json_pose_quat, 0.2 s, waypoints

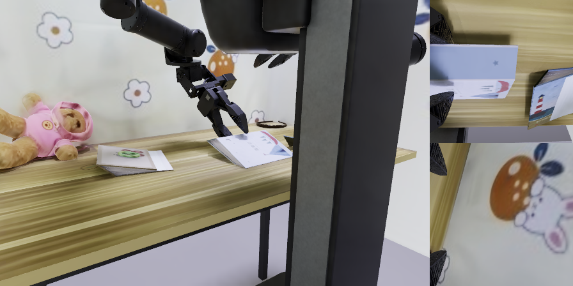R 381 -323 226, 78 25 -57, 29 -96 -3, 92. L 188 -88 40, -69 -24 -68, -70 -1 71, 57. Camera -481 440 240, 81 -53 -24, -55 -83 0
{"right": {"position": [0.381, -0.323, 0.226], "rotation": [0.078, -0.878, -0.122, -0.456], "gripper": 0.092}, "left": {"position": [0.188, -0.088, 0.040], "rotation": [0.348, 0.684, -0.611, -0.194], "gripper": 0.057}}

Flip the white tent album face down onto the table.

{"left": {"position": [0.212, -0.090, 0.042], "rotation": [0.348, 0.686, -0.610, -0.193], "gripper": 0.058}}
